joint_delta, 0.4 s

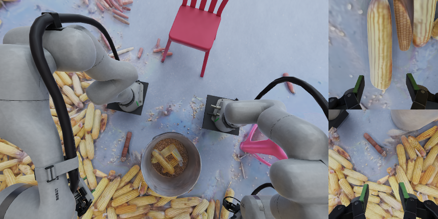R joints 49 -11 -46 -117 -2 95 -132, 452 -314 460, -24 9 -97, 65 75 -9, 58. L joints 14 30 -1 -132 2 160 21, 494 447 88, -3 0 -100, -11 -99 1, 77. Camera 212 -40 1145, -20 -4 -98, -21 98 0

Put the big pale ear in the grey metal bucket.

R500500500500500500500501 L503586500546504549516501
